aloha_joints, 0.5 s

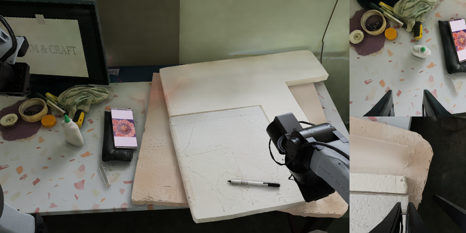R joints 21 58 47 -77 31 96, 164 -342 134, 22 -48 -85, -96 -26 -10, 7. L joints 13 76 97 -82 5 11, 278 355 302, 49 1 -87, 0 -100 -1, 29. Camera -266 -30 844, 66 4 -75, 5 -100 0
[0.219, 1.331, 1.688, -1.424, 0.092, 0.192, 0.30, 0.359, 1.011, 0.822, -1.335, 0.550, 1.675, 0.07]

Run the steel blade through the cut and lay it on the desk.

[0.228, 1.342, 1.735, -1.448, 0.101, 0.203, 0.30, 0.351, 1.099, 0.832, -1.314, 0.602, 1.674, 0.00]
